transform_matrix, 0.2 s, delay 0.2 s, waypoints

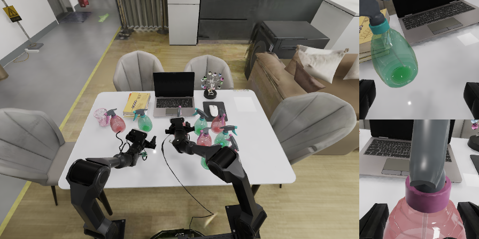R 501 -32 112, 91 -3 -41, 1 -99 10, 65. L 437 163 108, 90 -21 -39, -31 -93 -22, 89. Camera -115 0 864, 66 -3 -75, -5 -100 0
right matrix: 0.407 0.008 0.913 0.501 0.097 -0.995 -0.035 -0.032 0.908 0.103 -0.406 0.112; gripper: 0.065
left matrix: 0.320 -0.310 0.895 0.437 -0.318 -0.925 -0.206 0.163 0.892 -0.219 -0.395 0.108; gripper: 0.089

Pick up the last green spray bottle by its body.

right matrix: 0.251 -0.218 0.943 0.522 -0.025 -0.975 -0.219 -0.051 0.968 0.031 -0.250 0.111; gripper: 0.045
left matrix: 0.211 -0.252 0.945 0.470 -0.216 -0.954 -0.206 0.177 0.953 -0.160 -0.255 0.104; gripper: 0.090
